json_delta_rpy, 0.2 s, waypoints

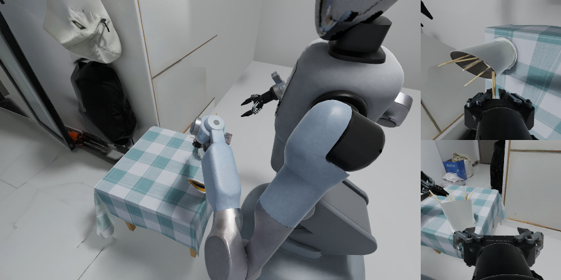R 294 -334 163, 78 22 -59, 26 -97 -1, 103. L 428 -72 145, 45 -54 -71, -2 79 -61, 17. Camera 111 569 775, 27 -70 -67, -93 -36 0

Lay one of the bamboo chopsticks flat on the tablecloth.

{"left": {"position": {"x": 0.4, "y": -0.9, "z": 0.3}, "rotation": {"roll": -0.4, "pitch": -0.2, "yaw": 0.1}, "grip": 0.00}}
